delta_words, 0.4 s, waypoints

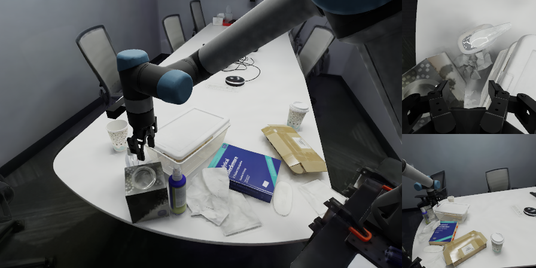R -160 462 543, 1 100 0, 28 0 96, 60. Camera 619, 2 59 81, 100 -3 0

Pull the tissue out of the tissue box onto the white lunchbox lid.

R right 8 up 3 away 7 ccw 36
